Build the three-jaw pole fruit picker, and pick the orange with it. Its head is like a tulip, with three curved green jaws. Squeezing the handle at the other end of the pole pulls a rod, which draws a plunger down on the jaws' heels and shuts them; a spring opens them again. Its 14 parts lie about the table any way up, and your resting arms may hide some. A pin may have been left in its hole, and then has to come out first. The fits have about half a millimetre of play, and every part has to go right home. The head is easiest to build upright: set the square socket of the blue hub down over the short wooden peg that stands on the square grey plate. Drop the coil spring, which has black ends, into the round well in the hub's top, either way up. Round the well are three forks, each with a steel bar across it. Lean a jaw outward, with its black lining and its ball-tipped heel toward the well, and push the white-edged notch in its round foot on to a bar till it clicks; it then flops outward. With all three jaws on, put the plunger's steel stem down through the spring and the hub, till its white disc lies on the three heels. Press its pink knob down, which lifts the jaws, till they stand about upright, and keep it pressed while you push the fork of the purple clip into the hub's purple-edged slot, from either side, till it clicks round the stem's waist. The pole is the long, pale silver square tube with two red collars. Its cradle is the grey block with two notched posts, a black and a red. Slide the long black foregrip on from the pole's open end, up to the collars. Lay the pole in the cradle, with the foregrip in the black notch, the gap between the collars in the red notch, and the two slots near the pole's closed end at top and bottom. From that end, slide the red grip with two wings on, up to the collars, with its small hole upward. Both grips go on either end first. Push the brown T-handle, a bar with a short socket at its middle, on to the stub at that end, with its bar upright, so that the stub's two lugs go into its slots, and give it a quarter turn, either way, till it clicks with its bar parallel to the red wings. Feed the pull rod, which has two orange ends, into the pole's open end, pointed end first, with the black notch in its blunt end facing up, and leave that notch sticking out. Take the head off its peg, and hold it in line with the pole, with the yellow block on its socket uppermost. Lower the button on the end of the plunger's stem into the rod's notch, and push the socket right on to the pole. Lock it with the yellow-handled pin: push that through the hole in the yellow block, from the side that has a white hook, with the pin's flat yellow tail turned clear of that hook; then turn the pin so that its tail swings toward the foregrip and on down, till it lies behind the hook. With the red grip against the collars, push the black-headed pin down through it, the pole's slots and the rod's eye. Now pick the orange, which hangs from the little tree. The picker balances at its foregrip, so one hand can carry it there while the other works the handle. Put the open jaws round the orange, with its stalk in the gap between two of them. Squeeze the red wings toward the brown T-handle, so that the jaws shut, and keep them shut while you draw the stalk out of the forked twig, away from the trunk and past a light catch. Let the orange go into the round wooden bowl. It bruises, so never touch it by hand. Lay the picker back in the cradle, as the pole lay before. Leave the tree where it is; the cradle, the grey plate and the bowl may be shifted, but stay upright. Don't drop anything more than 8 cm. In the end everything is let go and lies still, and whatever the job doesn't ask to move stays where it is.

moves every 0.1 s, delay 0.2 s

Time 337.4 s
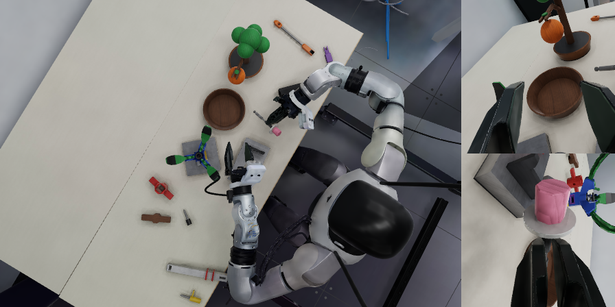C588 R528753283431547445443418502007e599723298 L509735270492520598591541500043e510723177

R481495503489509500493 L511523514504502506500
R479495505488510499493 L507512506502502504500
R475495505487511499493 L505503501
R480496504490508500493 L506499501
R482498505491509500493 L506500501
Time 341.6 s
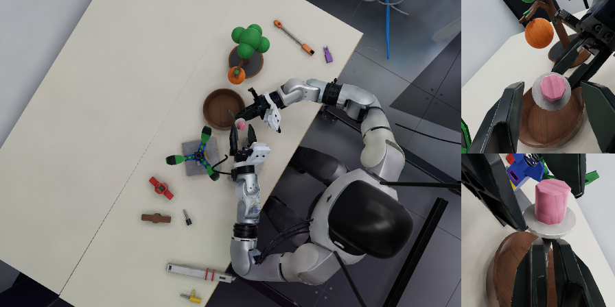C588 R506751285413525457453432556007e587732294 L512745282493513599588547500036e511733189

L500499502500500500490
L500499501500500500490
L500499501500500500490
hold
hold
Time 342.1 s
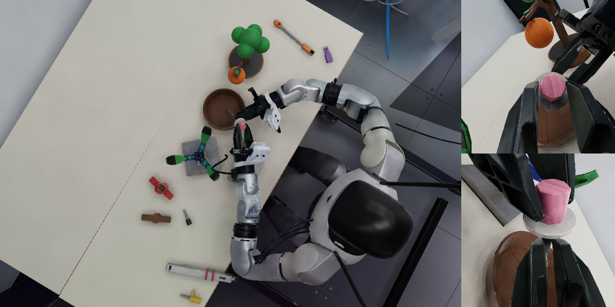C588 R506751285413525457453432557007e587732294 L512745283493514599588547500019e511733189

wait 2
R501500499500500500514
R501500499500500500510
R500500499500500500507
R501502502
R501502502
R501502502
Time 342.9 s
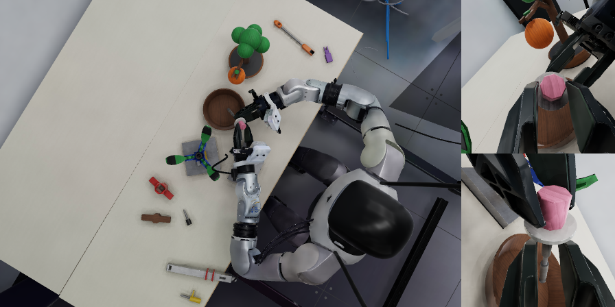C588 R506750285413524457453432556016e587732294 L512745283493514599588547500019e511733190

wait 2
R507499505
R512497507
R514493506
R508491501
R506493501
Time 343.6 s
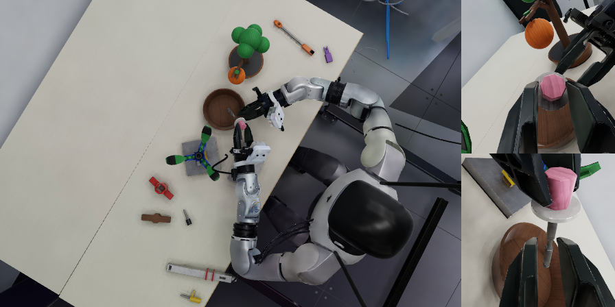C588 R509752287413527458452433556016e590731294 L512745283493514599588547500019e511733190

R506494501
R507494503
R507494502
R507494502
R507494502
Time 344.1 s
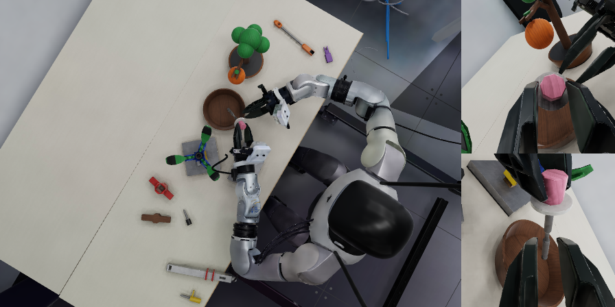C588 R512750289413526458452432556016e593730295 L512745283493514599588547500019e511733190

R505494501
R503495500
R501496499
R500497499
R500497500
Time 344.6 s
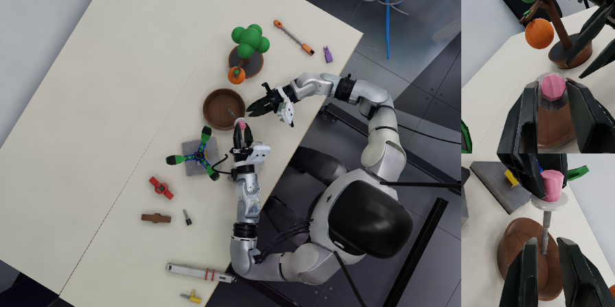C588 R514749289413526458452432556016e595729295 L512745283493514599588547500019e511733190

R500497500
R500498500
hold
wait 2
R498487506501500498540 L496499486497500497490
R495474512502499496540 L491499471494500494490
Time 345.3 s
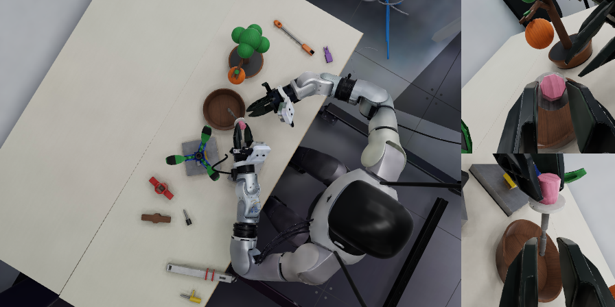C588 R514749289413525457453432557016e595729296 L512745283493514599588547500019e511732189

R495476510501500497539 L494499475495500494490
R491474506500500495521 L496495476494502494490
R487471505501500492509 L493495472492503494490
R483463506502499490500 L489495463489503494490
R488477503501500492500 L495496475493503495490
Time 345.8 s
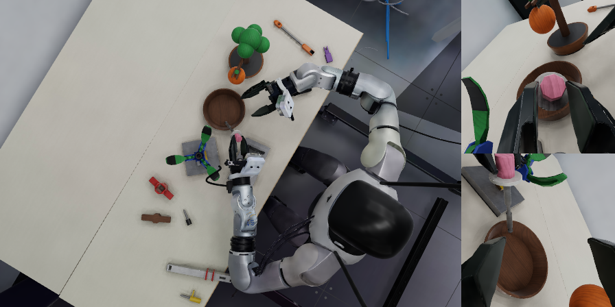C588 R512739293415531457448434554068e594723298 L508744272494522597591542496019e511727181

R486486493501500490500 L493491483493504495490
R482488482502500488500 L490488485492506495490
R476482475503499486500 L483487480488506495490
R485493483501500489500 L488492487492504495490
R488504480501501490500 L486490493492503495490
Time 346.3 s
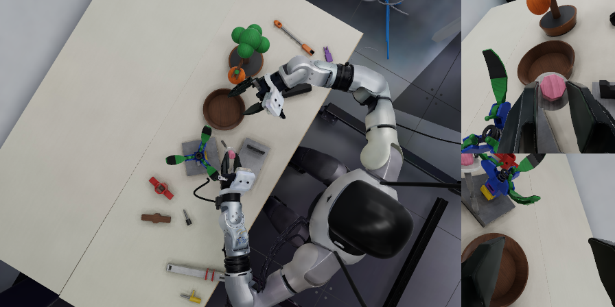C588 R504727290421543457439439551069e586716302 L504740261503536593592535484019e510717172

R488511474501501491500 L483486497490504494490
R483508465503500491500 L478481496488504494490
R487507478503501494500 L482489495490501494490
R489512480503502495500e481506493 L482488498489503491490
R488516477503502496500 L482482501487507488490
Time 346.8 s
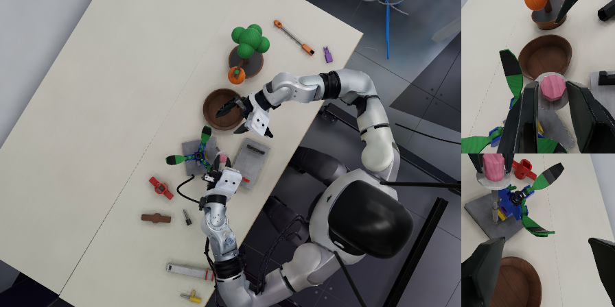C588 R498727277429554456430448549069e576713301 L499733258513548587592527472019e507709175

R489511481503501497500 L482485501489504491490
R493505496503502499500 L477488499489501491490
R496500502503501501500 L474486502490500491490
R496498503 L470479506491500492490
R497498503 L475488501492498493490
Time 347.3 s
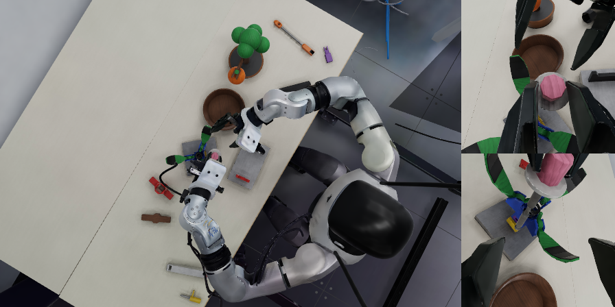C588 R495732269432559457427452549069e570715298 L493723261529557577590510458019e502703187

R497498502 L476492498489494496490
R497497502 L479494497487493498490
R497498502 L479495497486492499490
R498499502 L485499496490493499490
L489505495494494499490
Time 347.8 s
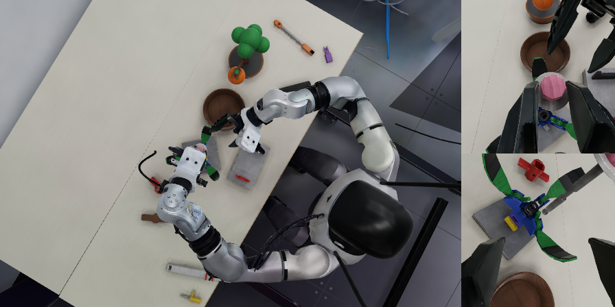C588 R495732270432559458427451548069e570715298 L485717263530565569592501460019e500697198

L494507496496496500490
L495508498497497500490
L495509499497497500490
L496509499498497500490
L496508499498497501490
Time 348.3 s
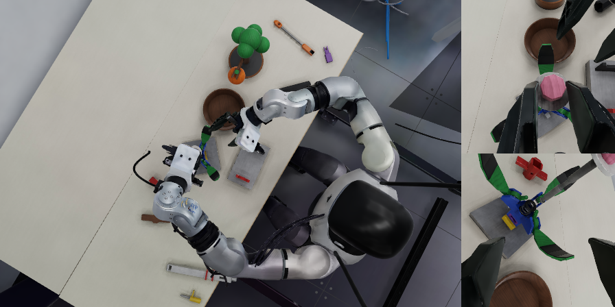C588 R494732270431559458428450548069e570715298 L482719262527571565593497464019e501695202

L496505499498498500490e501495499
L497502499
L497499499
L497499498
L497497499
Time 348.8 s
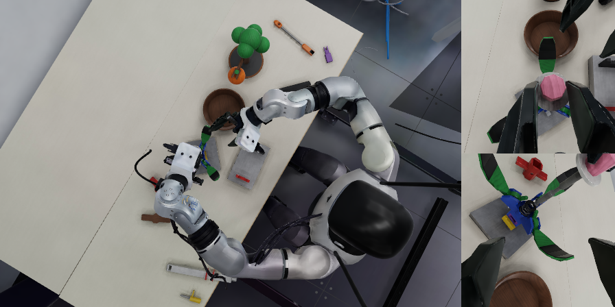C588 R494732270431559458428450548069e570715298 L482723262526573563594497465019e501695202

L497497499
L498498500
L499499500
L499499500
hold
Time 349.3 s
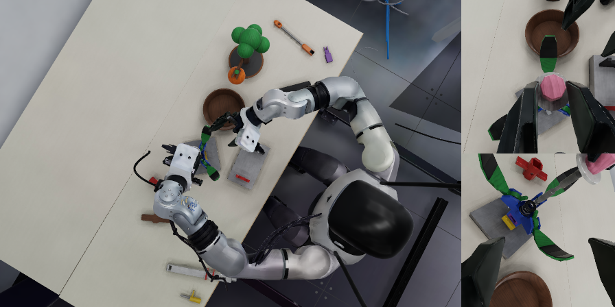C588 R494732270431559458428450548069e570715298 L481722262526573564594497466019e501695202

hold
hold
hold
L501502498502499501490
L502504497503499500490
L505506497504499500490
